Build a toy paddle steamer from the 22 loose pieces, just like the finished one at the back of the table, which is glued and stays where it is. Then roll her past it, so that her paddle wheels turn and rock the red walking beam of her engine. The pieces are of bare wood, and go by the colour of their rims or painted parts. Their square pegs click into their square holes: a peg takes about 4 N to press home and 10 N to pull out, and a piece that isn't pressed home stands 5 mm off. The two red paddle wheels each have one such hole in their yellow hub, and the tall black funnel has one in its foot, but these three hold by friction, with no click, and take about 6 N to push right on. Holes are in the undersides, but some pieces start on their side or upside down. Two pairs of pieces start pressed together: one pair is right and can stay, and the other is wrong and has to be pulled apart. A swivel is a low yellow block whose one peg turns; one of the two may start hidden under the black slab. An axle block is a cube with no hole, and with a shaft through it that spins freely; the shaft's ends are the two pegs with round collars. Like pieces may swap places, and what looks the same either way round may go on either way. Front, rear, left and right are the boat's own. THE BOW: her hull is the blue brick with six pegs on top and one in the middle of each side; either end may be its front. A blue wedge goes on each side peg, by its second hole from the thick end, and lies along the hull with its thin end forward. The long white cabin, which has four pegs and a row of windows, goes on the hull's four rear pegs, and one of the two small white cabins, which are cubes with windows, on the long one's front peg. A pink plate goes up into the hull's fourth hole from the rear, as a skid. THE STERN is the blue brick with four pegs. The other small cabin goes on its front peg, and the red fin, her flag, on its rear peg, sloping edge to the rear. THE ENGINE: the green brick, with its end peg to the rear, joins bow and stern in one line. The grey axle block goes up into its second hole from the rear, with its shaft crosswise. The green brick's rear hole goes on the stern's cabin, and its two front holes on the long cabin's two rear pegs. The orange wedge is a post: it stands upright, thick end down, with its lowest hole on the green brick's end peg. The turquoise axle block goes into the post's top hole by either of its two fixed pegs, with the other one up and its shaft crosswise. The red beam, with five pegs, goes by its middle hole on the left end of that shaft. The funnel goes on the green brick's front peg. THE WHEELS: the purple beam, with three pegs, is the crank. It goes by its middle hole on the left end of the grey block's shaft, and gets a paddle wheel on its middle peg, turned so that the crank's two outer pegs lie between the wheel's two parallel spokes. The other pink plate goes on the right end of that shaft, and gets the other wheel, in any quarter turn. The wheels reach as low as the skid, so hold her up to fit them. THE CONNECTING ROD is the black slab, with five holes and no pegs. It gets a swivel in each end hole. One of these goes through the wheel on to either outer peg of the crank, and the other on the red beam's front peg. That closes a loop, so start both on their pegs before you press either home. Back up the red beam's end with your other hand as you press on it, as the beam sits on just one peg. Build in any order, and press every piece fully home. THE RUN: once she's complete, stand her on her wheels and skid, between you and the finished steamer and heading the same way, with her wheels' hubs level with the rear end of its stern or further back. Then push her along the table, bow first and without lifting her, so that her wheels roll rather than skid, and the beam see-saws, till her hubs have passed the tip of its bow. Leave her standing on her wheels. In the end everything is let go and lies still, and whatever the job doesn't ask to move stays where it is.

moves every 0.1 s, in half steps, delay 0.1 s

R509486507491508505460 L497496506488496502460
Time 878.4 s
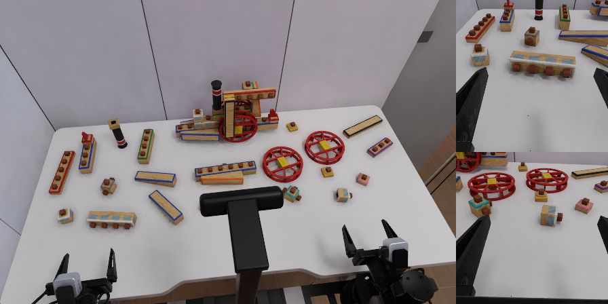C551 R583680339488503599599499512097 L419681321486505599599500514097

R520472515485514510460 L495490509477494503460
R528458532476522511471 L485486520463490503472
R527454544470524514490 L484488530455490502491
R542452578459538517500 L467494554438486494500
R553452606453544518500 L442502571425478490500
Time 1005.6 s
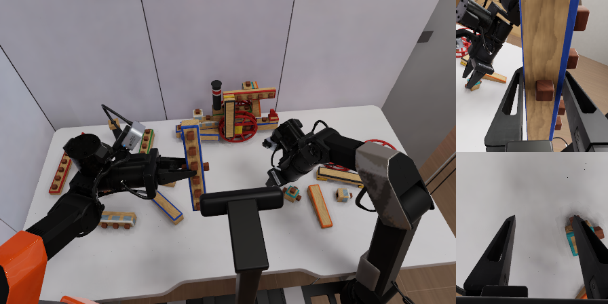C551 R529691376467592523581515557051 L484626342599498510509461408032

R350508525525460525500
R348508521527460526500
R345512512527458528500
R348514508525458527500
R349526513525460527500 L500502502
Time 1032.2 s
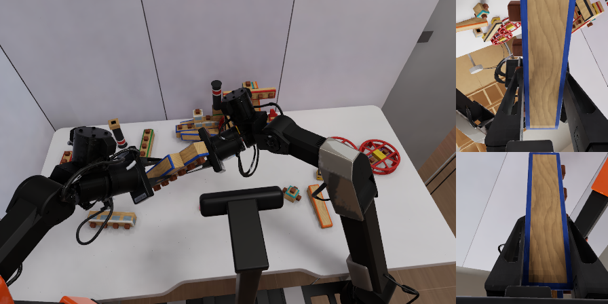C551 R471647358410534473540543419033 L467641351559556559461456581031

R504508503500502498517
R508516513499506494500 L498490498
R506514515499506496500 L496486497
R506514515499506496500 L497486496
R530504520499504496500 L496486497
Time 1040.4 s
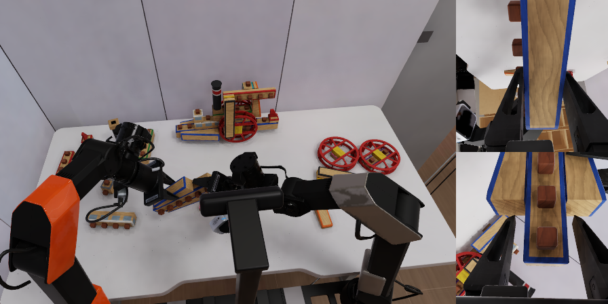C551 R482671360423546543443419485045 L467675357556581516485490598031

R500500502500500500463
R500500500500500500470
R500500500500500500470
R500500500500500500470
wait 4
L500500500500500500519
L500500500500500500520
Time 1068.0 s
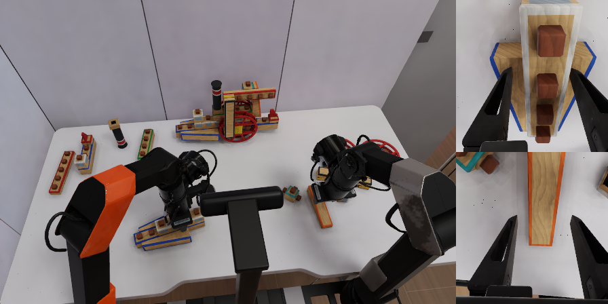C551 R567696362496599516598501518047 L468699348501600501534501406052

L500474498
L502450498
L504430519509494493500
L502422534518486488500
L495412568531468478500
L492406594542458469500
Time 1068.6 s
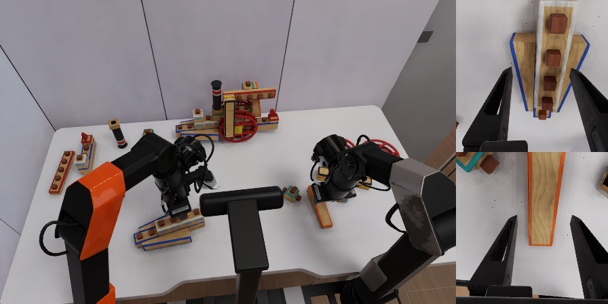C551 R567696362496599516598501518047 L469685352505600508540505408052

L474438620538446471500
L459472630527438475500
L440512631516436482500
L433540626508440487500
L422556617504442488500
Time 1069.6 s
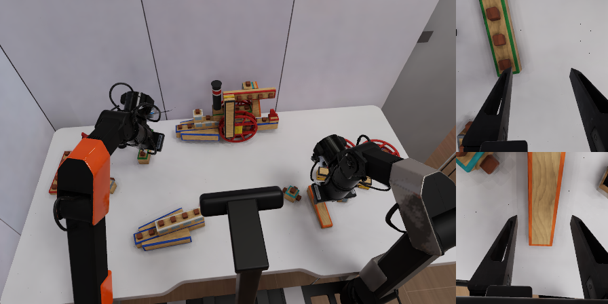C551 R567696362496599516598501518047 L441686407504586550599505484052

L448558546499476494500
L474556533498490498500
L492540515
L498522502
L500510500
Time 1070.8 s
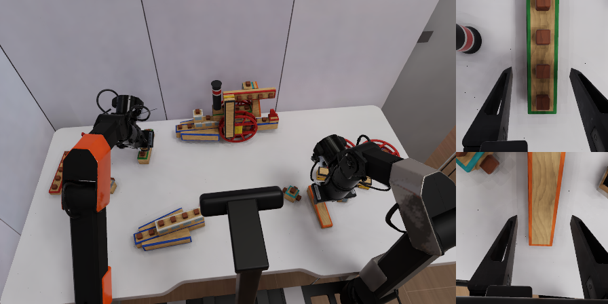C551 R567696362496599516598501518047 L431696416499586551600501499052

L502532514
L502532512
L502530514
L502530516
L502528514
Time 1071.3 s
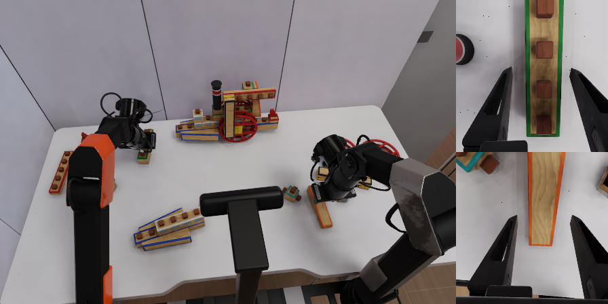C551 R567696362496599516598501518048 L431702419499586551600501499052

L500526512
L501516506
L500508502
hold
hold
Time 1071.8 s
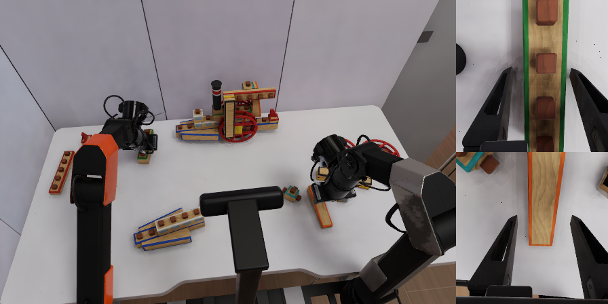C551 R567696362496599516598501518048 L431706421499586551600501499052

hold
hold
L500498500500500498460
L500498500500500498460
L500500502500500500463
L500500500500500500470
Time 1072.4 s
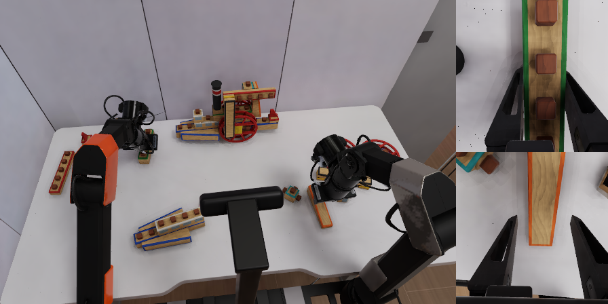C551 R567696362496599516598501518048 L432706421500586551600501499031

L500500500500500500470
L500500500500500500470
L502480500
L502462500500500502490
L502456502
L501460504
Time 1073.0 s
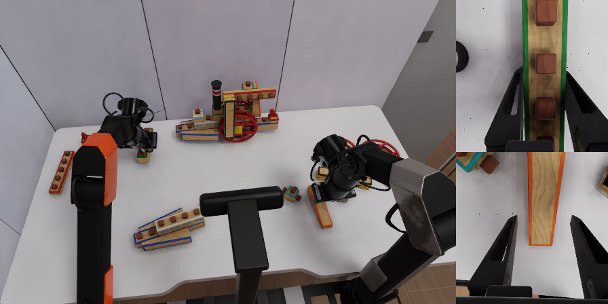C551 R567696362496599516598501518048 L432703421500587550600501499031

L502480500
L502492500
hold
hold
L497492473496486497490
L495484449491470495490
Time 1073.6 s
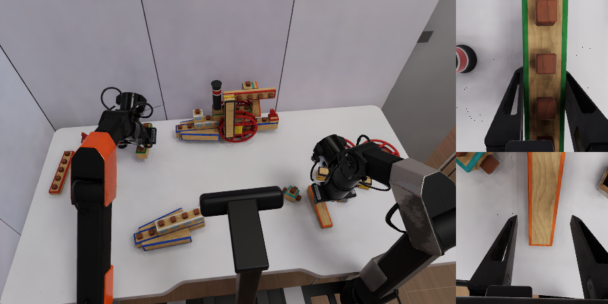C551 R567696362496599516598501518048 L431699421499587550600501501031

L489466414487456494490
L486448393489444494490
L480442378492436497490
L476440376496434499490
L469446399499432504490
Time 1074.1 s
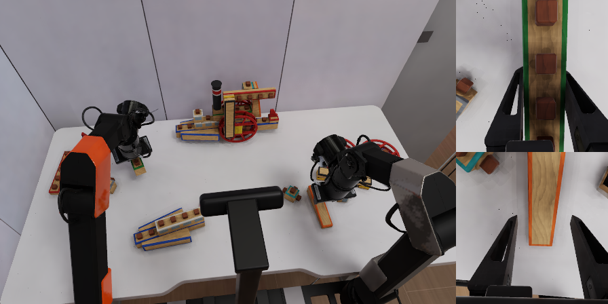C551 R567696362496599516598501518048 L426695398481592534587500550031

L463452425501428506490
L458470466505428509490
L455484490504430513490
L459504505504440515490
L463518505502448514490
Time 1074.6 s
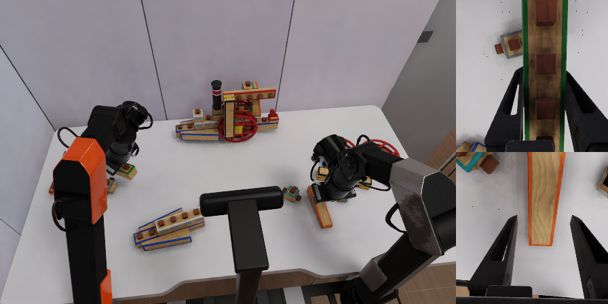C551 R567696362496599516598501518048 L416685384458589518539500592031

L477532503499470508490
L489540505497490504490
L496528499
L496510497
hold
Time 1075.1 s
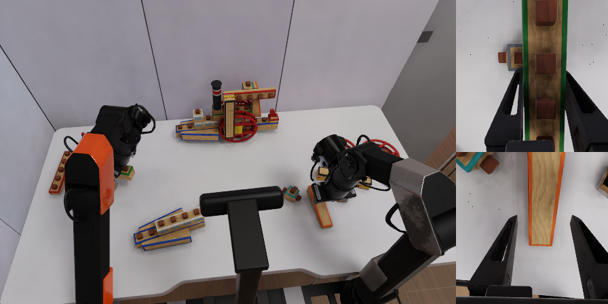C551 R567696362496599516598501518048 L413691385451586509521502598031

hold
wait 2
L496502487
L495508477
L494506469
L492500471
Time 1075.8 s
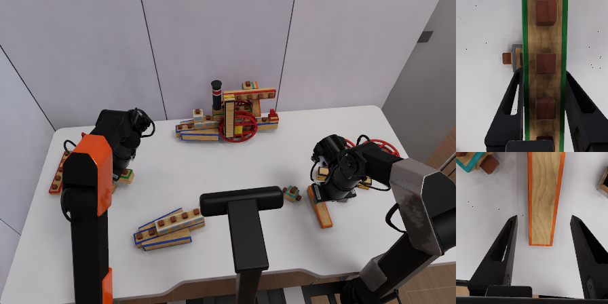C551 R567696362496599516598501518048 L412693383450586509520502598031

L494500483
L497502494
hold
hold
hold
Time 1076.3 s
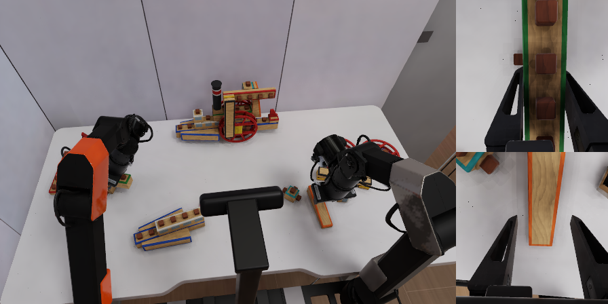C551 R567696362496599516598501518048 L411694380450586509520501598031

hold
L500502498
L500506498
L500506498
L500506500
L500506500
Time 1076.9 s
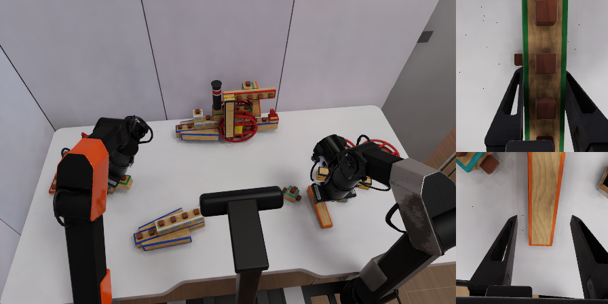C551 R567696362496599516598501518048 L411695380450586509520501598031

L500506500
hold
hold
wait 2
L500504500498500502490
L500510500
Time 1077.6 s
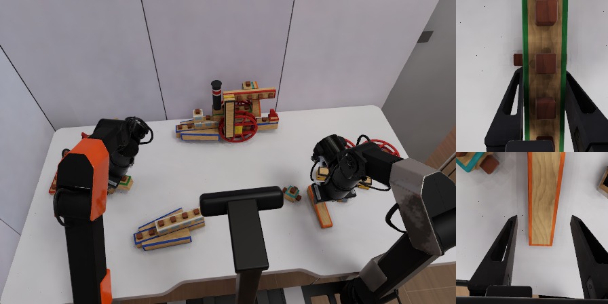C551 R567696362496599516598501518048 L411696380450586509520501598031

L502520498
L504526499496500499490
L504520499
L504516497
L504516497
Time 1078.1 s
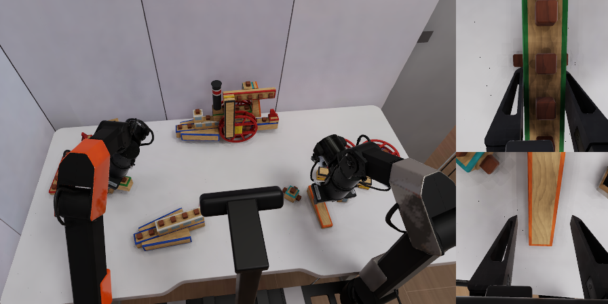C551 R567696362496599516598501518048 L411697380449585510520501598031

L503516496
L502514498
L504514499
L504512499
L502508498
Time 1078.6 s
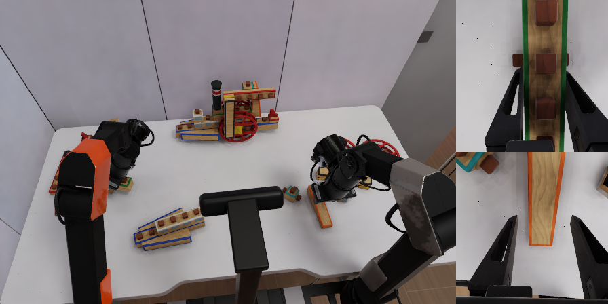C551 R567696362496599516598501518048 L411698380449586509520501598031

L500508498
L502508498
L502508498
L500508498
L500508498
L502508498
L502508498
L500508498
L500508498
L498476500498502498490
L496444503500504498490
L484412514509524493490
L473394525518544484490
L459376521526556485490
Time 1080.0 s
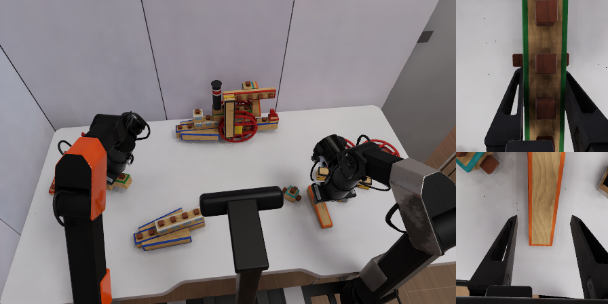C551 R567696362496599516598501518048 L411692381456589512534505594031

L449364520533564492490
L448388511530566502490
L447414505523566509490
L450464497511568511490
L448498499504566515490
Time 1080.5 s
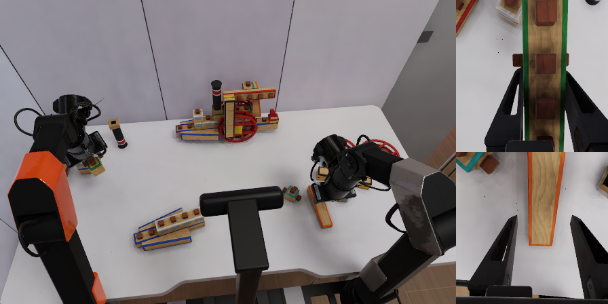C551 R567696362496599516598501518048 L402675387481588543584492553031

L450518494502556514490
L454520496504548515490
L468522496505528511490
L482526496505510505490
L492510497505502505490
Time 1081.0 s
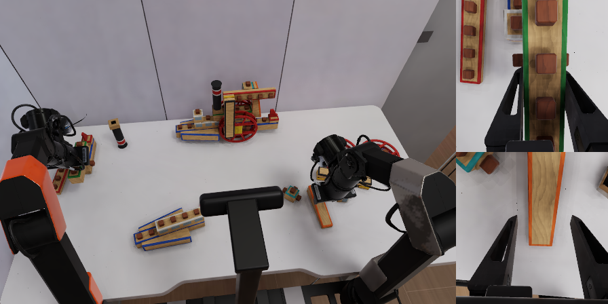C551 R567696362496599516598501518048 L394683387494587549599500513031

L494492497
L496478501505500505490
L496476501505500505490
L496478501505500505490
L496480501506500503490
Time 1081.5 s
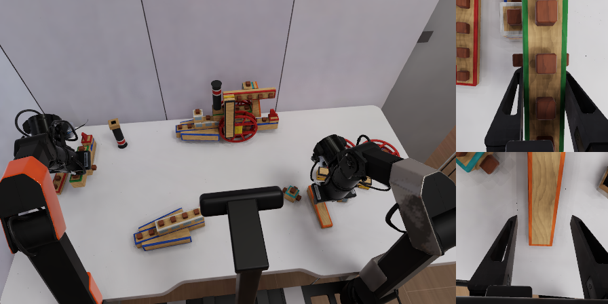C551 R567696362496599516598501518048 L394686386495588548599499512031

L496482499506500503490
L496486499
L500492500
hold
hold
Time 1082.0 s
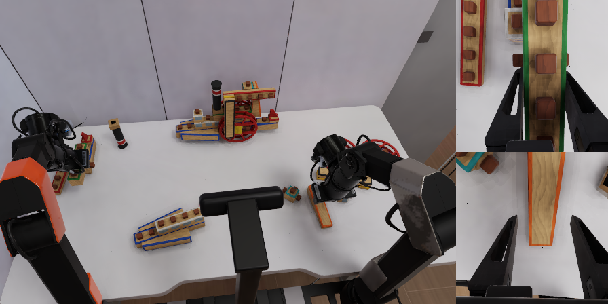C551 R567696362496599516598501518048 L394683386494586550599500512031

hold
L488506500
L474510501
L467512502
L469516502498496500490
L483518508
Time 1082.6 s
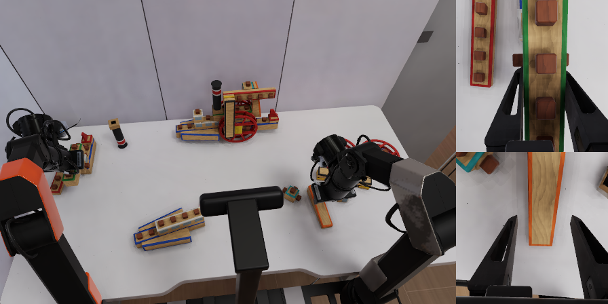C551 R567696362496599516598501518048 L389684386493586551599501512031

L494520511
L501516508
L502512502
L502508500
L502506502
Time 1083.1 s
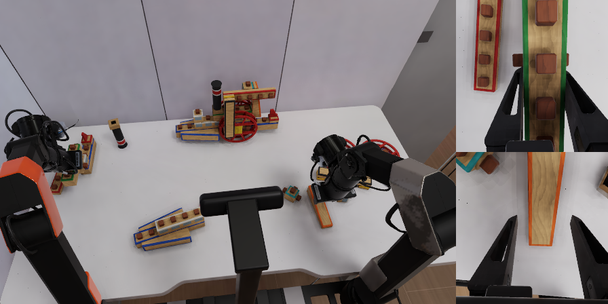C551 R567696362496599516598501518048 L388685387492586551599501513031

L502506502
L500504502
L500504502
hold
hold
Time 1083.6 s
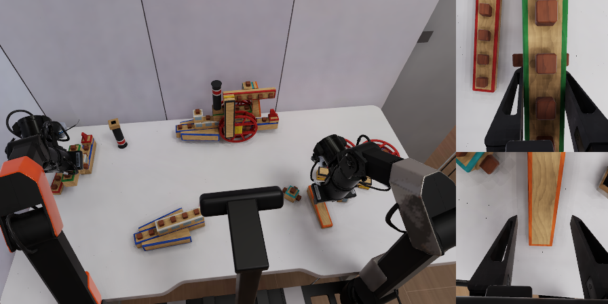C551 R567696362496599516598501518048 L388686387492586550599501513031

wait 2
L500504500
L500508500
L500508500
L500508500
L500508500
L500508500
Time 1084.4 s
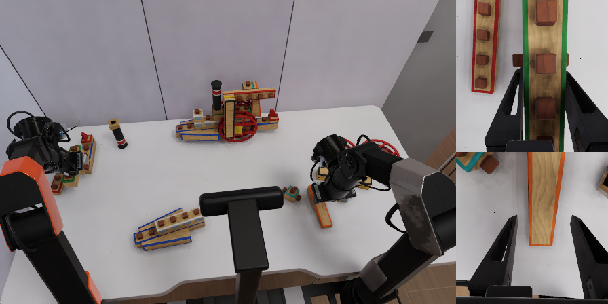C551 R567696362496599516598501518048 L388687388492586550599501513031

L500506500
hold
hold
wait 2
L500504502
L500506502
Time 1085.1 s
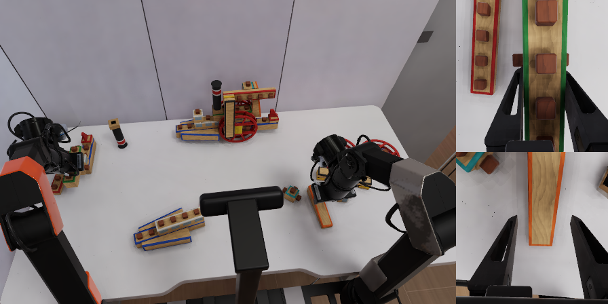C551 R567696362496599516598501518048 L388688388492586551599501513031

L501520496496502497490
L503532490492502497490
L501528490492500497490
L503524490492500497490
L503520490492500497490
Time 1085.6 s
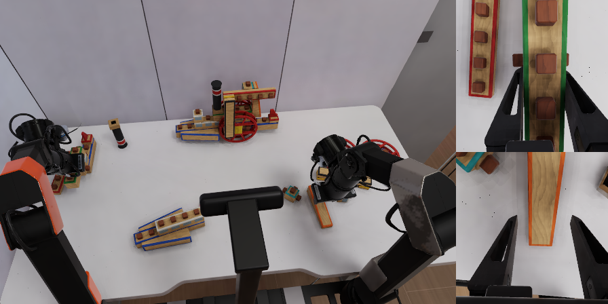C551 R567696362496599516598501518048 L388690388493586551599501513031

L503520490492500497490
L501520490492500497490
L501520490492500497490
L503516492494500499490
L503516492494500499490
L503514492494500499490
L501514492494500499490
L503514492494500499490
L503514492494500499490
L503514492494500499490
L503514492494500499490
L501514492
L503514492
L499476496498500500490
L496438499504498501490
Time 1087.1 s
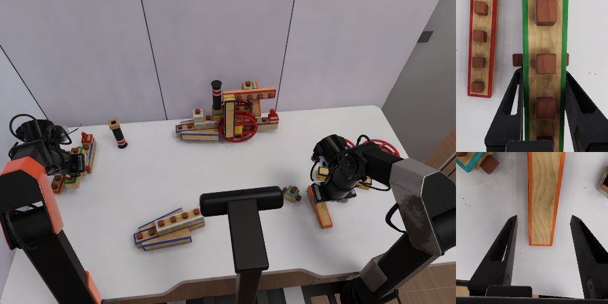C551 R567696362496599516598501518048 L388690388493586550599501513031

L505414474506502503490
L512402451509506505490
L558400455513522506490
L600402473515538506490
L635424498514550504490
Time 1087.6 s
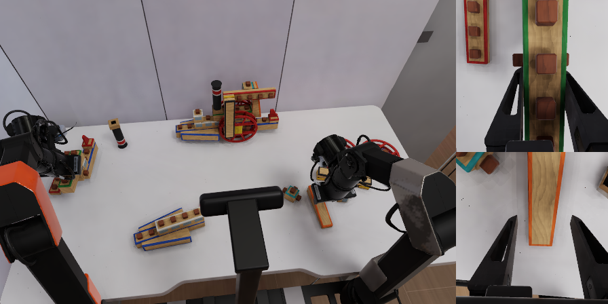C551 R567696362496599516598501518048 L395680378499589545600499504031

L644442513514554502490
L645454515514556502490
L646460507512556502490
L648460495510556499490
L649460485510558497490
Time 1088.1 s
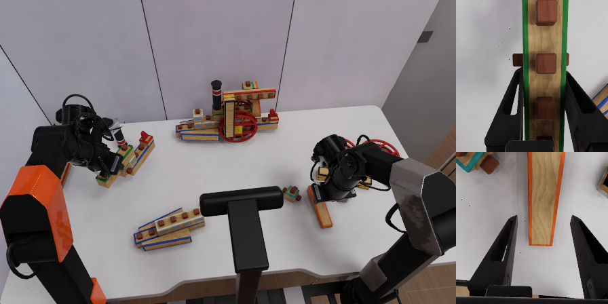C551 R567696362496599516598501518048 L429673377519589542592499460031

L645464473510558497490
L642466464510556497490
L638466449510556497490
L635464441511558495490
L630478448509560493490
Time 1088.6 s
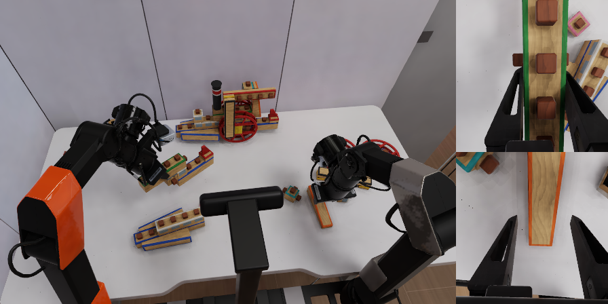C551 R567696362496599516598501518048 L462670367536589529564499423031

L626490462509562493490
L577522514507538495490
L532546561504516497490
L502548561
L502540534
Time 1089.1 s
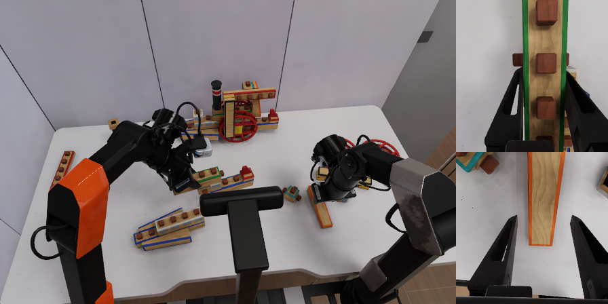C551 R567696362496599516598501518048 L481676366546588516534499406031

L503510510507500495490
L505486509509502493490
L505474509511502493490
L505472509511500493490
L505472509511500495490
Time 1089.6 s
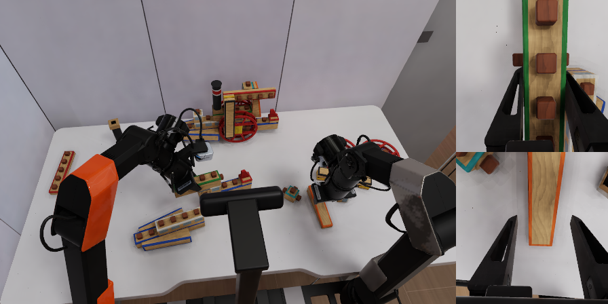C551 R567696362496599516598501518048 L480683367545588514534497406031

L505472509509500495490
L503476506507500495490
L502488502
L500494500
hold
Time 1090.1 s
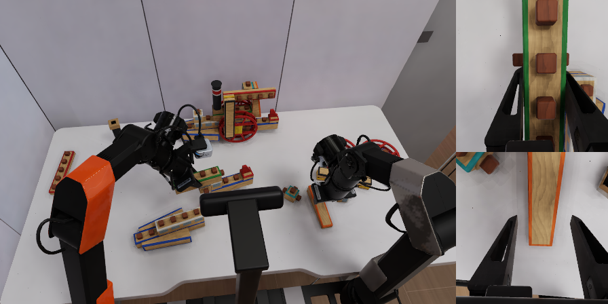C551 R567696362496599516598501518048 L481679368547587517534500406031

hold
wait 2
L506508483
L513516463
L514518451
L514514451
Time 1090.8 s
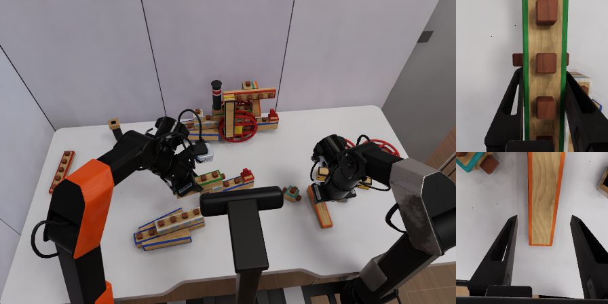C551 R567696362496599516598501518048 L482682365547587517535500406031

L513510459
L511510461
L511508463
L510508467
L503508480
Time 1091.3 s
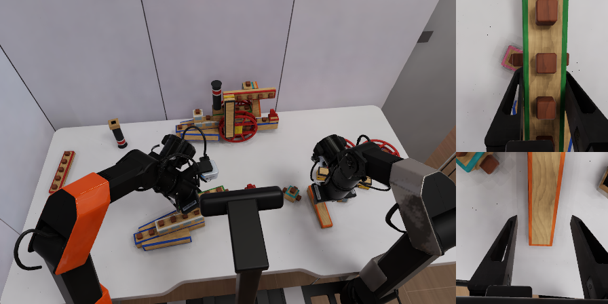C551 R567696362496599516598501518048 L485685356547587517535500406031

L493510491
L492506497
L496502499
hold
hold
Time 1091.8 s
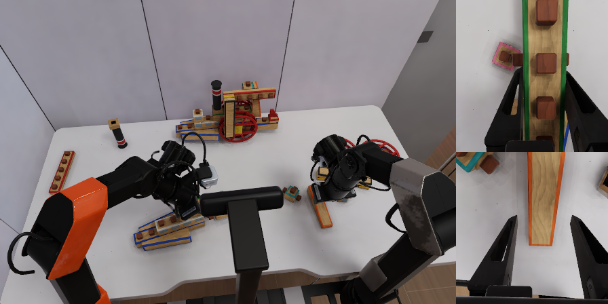C551 R567696362496599516598501518048 L484687353547587517534500406031

hold
L500502502
L498506500
L498508500
L498508500
L500506500
L500508500
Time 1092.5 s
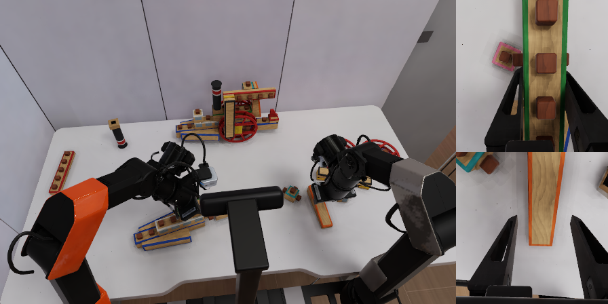C551 R567696362496599516598501518048 L484688354547586517534500406031

L500506500
hold
hold
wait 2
L500504500
L500508502
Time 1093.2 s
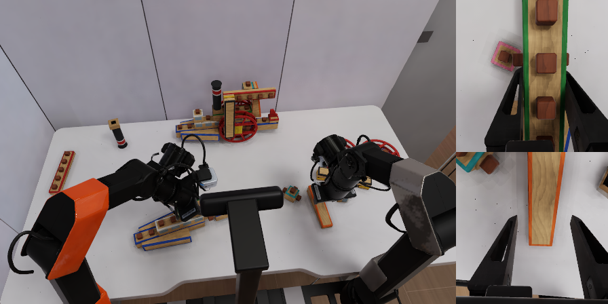C551 R567696362496599516598501518048 L484689353547586517534500406031

L498514500498500502490
L497520496496500503490
L497526496495500505490
L495532493493500505490
L495530493493500505490
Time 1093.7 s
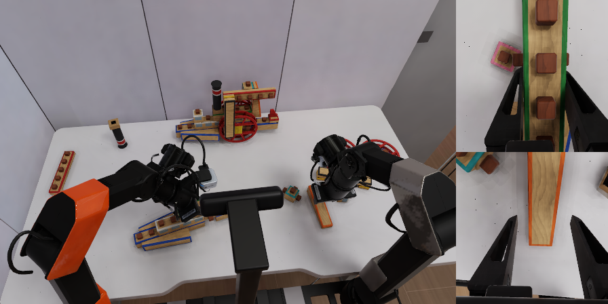C551 R567696362496599516598501518048 L484689353548586518534501406031

L495526493493500505490
L495524493493500505490
L495524493493500505490
L495522493493500505490
L495520495493500505490
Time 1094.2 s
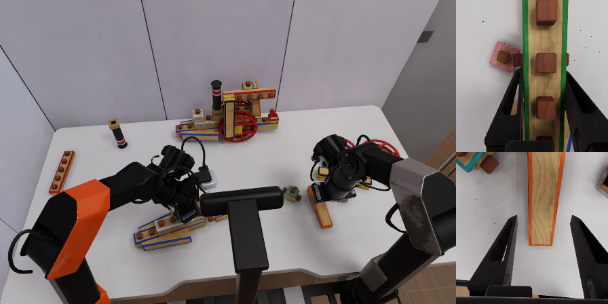C551 R567696362496599516598501518048 L484690353548586518534501406031

L495520495493500507490
L497518496493500505490
L497518496493500505490
L497518496495500505490
L497518496495500505490
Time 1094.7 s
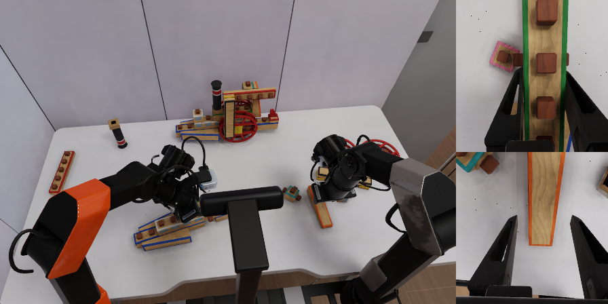C551 R567696362496599516598501518048 L484690353548586518534500406031

L497518496495500505490
L494518497495500505490
L494518497495498505490
L494518497495500505490
L494518497495500505490
L494518497495500505490
R500514502500500500507 L500506500498500502490
R499528504500500500507 L503494504500500498490
R500534502 L501496504
R500530502 L501498504
R499530504
R501532504
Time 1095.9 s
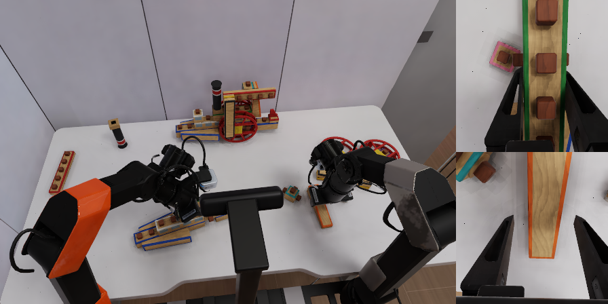C551 R566701363496598517598501518054 L484690354548586517534500406031

R502530502
R502528502
R500518502
R502508500
hold
